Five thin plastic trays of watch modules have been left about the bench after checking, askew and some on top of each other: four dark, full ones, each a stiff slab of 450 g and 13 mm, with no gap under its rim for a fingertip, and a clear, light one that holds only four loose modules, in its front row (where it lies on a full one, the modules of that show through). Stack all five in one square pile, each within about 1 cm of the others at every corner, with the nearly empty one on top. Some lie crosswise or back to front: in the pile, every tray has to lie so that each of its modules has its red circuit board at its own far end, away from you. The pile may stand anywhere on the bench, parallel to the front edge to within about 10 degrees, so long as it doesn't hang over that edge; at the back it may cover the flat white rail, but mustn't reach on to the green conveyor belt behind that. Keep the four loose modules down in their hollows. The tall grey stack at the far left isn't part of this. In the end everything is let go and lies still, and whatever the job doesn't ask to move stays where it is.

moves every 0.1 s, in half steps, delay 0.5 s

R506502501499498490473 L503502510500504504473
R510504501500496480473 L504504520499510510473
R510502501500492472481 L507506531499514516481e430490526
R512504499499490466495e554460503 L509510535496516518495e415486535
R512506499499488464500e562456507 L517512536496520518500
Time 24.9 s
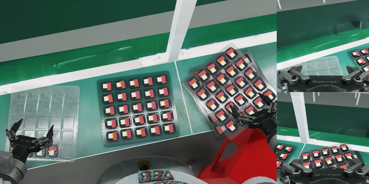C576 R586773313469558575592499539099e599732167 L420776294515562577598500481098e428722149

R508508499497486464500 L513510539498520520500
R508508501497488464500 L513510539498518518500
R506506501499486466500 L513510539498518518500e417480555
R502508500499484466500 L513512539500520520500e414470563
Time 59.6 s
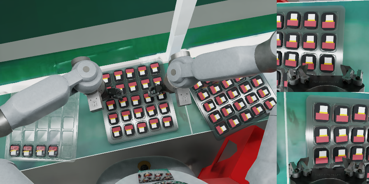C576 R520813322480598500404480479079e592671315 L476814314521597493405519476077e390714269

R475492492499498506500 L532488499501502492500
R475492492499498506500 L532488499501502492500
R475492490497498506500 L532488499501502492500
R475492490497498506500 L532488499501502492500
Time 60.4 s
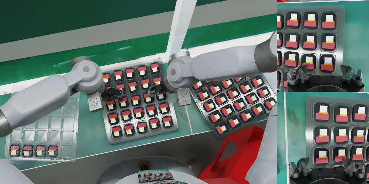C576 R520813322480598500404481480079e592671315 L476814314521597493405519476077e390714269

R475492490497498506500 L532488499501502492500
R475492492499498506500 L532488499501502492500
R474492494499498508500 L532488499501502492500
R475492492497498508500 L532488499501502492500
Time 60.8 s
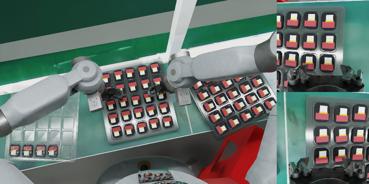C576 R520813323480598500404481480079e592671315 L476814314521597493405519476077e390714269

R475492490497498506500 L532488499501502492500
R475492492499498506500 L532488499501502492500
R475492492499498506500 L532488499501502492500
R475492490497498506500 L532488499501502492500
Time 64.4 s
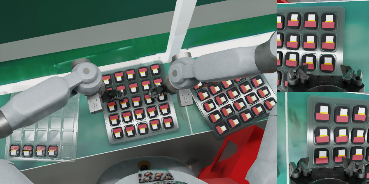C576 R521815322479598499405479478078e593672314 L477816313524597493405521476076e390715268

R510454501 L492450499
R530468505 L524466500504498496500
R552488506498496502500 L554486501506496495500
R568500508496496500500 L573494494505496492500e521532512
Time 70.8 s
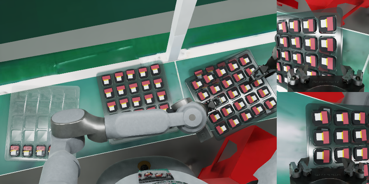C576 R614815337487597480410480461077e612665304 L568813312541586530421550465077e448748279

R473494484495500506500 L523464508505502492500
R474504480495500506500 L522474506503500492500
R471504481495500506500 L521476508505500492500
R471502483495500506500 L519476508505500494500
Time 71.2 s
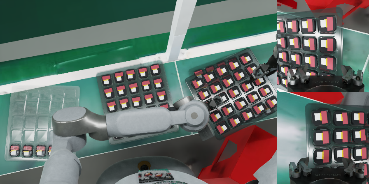C576 R614808337488597481410481461078e612660303 L569808313540587529420549465077e450747281

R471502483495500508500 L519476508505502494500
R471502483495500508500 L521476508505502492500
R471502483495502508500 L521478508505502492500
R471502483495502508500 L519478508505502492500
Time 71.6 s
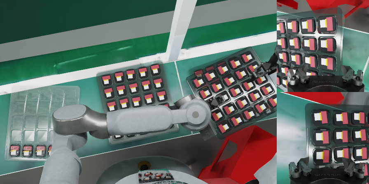C576 R614808337489597481410482461078e612659303 L569807313540587529420549465077e450746282

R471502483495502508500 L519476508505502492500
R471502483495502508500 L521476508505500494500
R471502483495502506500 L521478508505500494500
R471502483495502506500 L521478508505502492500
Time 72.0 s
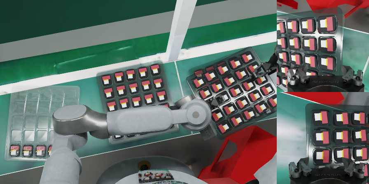C576 R614808337489597480410482460078e612659303 L569807313540587529420549465077e450746282

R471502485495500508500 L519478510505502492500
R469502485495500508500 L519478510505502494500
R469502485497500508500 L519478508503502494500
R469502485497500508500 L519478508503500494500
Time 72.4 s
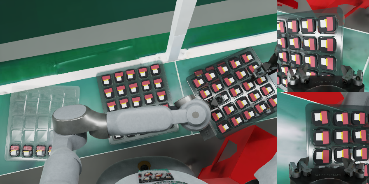C576 R614808337489597480410482461078e612659303 L569807313540587529420549465077e450746282

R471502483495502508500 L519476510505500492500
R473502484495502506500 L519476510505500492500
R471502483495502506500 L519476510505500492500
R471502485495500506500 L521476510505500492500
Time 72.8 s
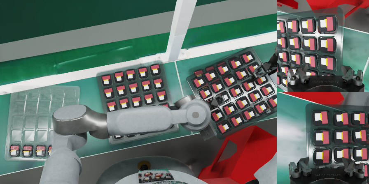C576 R614808337489597480410482460078e612659303 L569808313540587529420549466077e450746282

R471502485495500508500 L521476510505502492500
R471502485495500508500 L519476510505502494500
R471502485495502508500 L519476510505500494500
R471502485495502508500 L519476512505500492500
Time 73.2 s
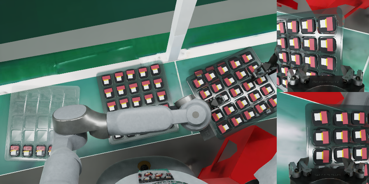C576 R614808337489597480410482461078e612659303 L569807313540587529420548465077e450746282

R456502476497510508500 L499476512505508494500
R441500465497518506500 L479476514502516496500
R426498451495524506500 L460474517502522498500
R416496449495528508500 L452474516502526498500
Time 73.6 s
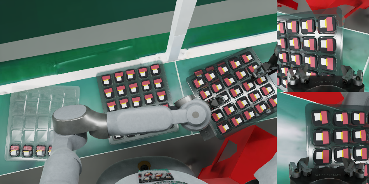C576 R614808337489597480410482460078e612658302 L569807312540587529420548465077e449746282

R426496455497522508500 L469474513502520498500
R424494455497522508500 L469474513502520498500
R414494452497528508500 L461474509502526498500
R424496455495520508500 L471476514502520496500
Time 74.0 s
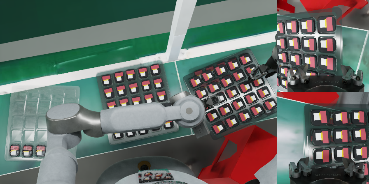C576 R608808333487598482406482471078e613656301 L562807313541588524416546473077e443744283

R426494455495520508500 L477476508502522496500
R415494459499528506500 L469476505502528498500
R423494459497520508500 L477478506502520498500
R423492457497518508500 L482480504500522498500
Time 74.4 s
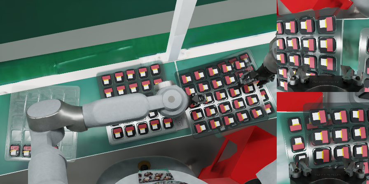C576 R598807327483598486402482490078e615653298 L549807315540590516410543487077e431738284

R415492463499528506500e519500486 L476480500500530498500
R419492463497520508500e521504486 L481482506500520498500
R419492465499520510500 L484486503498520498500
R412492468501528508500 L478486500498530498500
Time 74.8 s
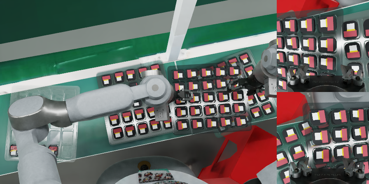C576 R588807319481597488402482506078e615650296 L538807318539591511408539500077e422732285

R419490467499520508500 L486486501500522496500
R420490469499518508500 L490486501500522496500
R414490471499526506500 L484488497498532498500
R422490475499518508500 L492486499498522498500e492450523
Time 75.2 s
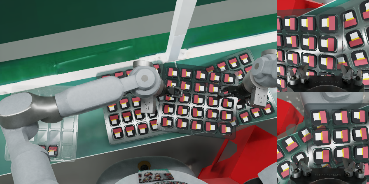C576 R578808313480598493406482528078e617651295 L528806320537593503408535519077e416727286

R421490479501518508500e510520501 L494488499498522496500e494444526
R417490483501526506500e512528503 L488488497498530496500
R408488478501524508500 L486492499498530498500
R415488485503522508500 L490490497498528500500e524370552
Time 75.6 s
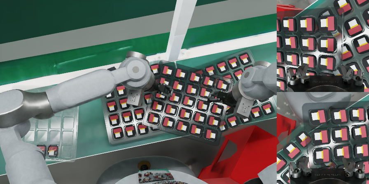C576 R568808308479598496412483543078e618652295 L520806323534594499412533534077e413721287

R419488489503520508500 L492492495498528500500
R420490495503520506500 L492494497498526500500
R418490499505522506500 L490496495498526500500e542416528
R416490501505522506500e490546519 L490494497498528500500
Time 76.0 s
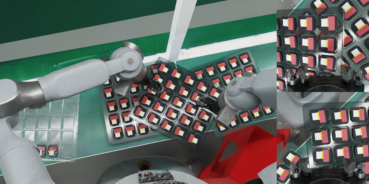C576 R557808302479598499421483558078e618656297 L513806327532595494418530548077e412706293

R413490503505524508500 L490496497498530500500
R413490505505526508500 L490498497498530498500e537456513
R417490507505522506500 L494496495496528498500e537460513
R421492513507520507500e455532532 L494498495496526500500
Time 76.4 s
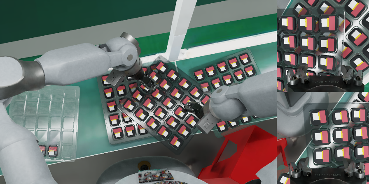C576 R546808298479598503432484572078e616663301 L507806330527596491428527564077e418686300

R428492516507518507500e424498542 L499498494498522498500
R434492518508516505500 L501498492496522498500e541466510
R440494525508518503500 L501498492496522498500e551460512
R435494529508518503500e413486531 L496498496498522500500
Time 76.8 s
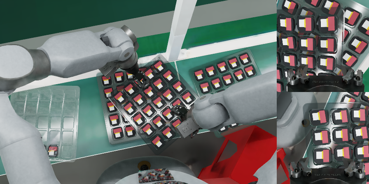C576 R533808295480598507448484584078e611672306 L502806334523597487442524578077e425676303

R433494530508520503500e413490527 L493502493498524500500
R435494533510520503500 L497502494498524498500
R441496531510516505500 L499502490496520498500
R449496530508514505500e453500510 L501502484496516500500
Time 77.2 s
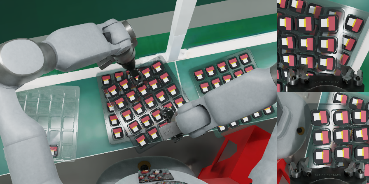C576 R522808293481598509461484591078e598674313 L499806337520597486456522587077e431671304

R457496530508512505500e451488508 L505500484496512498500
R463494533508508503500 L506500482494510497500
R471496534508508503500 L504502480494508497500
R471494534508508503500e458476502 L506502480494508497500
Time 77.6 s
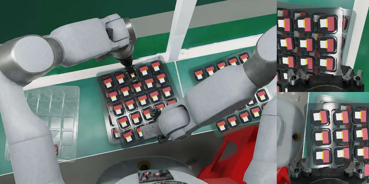C576 R511808293483598513476483595078e583674317 L495807340515598485471519594077e436668305

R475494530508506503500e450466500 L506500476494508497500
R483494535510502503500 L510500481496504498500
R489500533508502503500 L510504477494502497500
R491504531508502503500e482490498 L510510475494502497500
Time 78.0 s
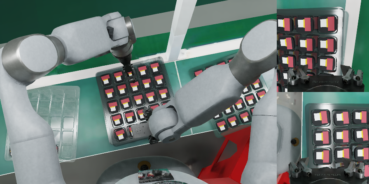C576 R507808293484598514481483597078e576674318 L494807341514598485476518595077e437668306

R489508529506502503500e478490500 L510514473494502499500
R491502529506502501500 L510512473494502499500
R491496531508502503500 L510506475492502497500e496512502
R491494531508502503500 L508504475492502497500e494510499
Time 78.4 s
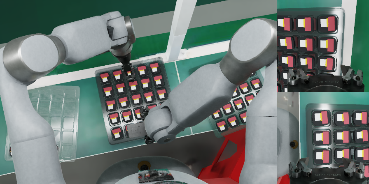C576 R505808293484598515483483597078e570671319 L493807342514598485479518596077e438668306

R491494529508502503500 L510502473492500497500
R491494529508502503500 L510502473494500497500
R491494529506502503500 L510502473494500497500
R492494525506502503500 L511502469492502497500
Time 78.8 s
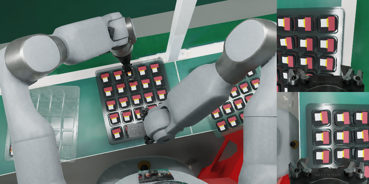C576 R505810293484598514483483597078e568671319 L493809342514598485480518596077e438669306

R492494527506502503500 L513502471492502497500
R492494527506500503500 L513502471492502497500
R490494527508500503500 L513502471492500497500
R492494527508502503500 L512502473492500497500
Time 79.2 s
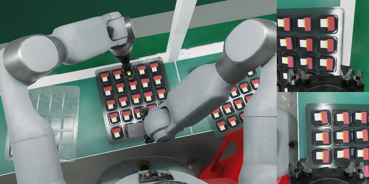C576 R505810293484598515483483597078e568671319 L493809342514598485479517596077e437670306

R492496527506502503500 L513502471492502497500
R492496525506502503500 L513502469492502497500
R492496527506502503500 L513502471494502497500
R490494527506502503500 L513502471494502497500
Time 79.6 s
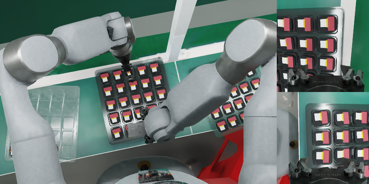C576 R505810294484598515483483597078e568671319 L493809342514598485479518596077e437670306

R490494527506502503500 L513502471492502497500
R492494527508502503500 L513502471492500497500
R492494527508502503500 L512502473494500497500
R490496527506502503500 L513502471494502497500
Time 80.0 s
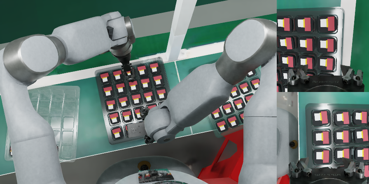C576 R505810293484598515483483597078e568671319 L493809342514598485479518596077e437670306

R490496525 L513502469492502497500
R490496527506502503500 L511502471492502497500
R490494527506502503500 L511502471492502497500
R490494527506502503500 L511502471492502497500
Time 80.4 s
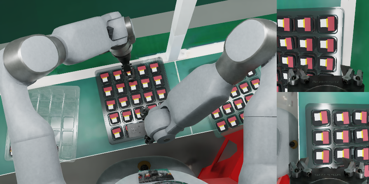C576 R505810294484598515483482597078e568671319 L493809343514598485479517596077e437670306

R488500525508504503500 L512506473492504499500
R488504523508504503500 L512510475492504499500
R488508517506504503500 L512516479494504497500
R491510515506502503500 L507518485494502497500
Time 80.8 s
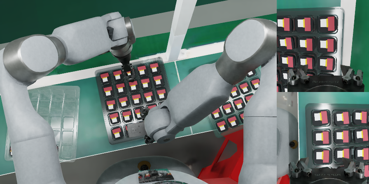C576 R505810293484598515483483597078e568671319 L493809342514598485479518596077e438670306

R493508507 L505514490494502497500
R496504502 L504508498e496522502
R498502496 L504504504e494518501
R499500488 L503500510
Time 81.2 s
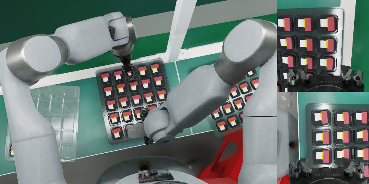C576 R504811293484597516485482597078e567673319 L494810342514598484481518596077e439671307

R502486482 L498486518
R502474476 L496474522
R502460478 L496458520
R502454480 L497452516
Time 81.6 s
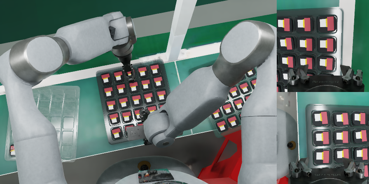C576 R504812293483597518485479597077e567674319 L494812343514597482482521596075e439674307

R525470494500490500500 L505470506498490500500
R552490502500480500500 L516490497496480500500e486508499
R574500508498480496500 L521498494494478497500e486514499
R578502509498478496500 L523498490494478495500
